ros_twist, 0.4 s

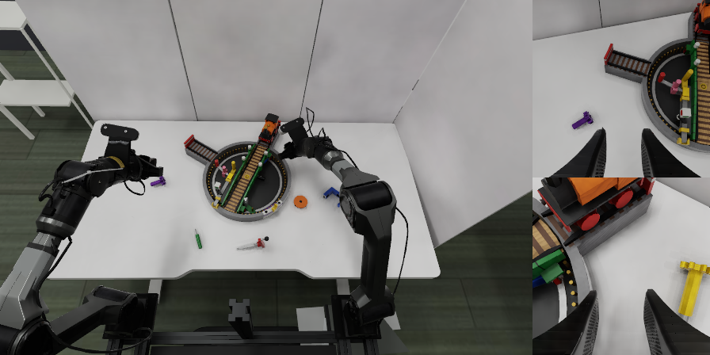R 517 -138 87, 56 26 -79, 49 -87 6, 31. L 305 245 302, 65 -15 -74, -20 -98 2, 23. Camera -106 -36 939, 51 -2 -86, 1 -100 3

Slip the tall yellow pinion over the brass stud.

right_twist: {linear: {x: 0.037, y: -0.095, z: -0.037}, angular: {x: 0.25, y: -0.55, z: -0.33}}
right_gripper: {position: 0.032}
left_twist: {linear: {x: 0.000, y: 0.000, z: 0.000}, angular: {x: 0.00, y: 0.00, z: 0.00}}
left_gripper: {position: 0.024}
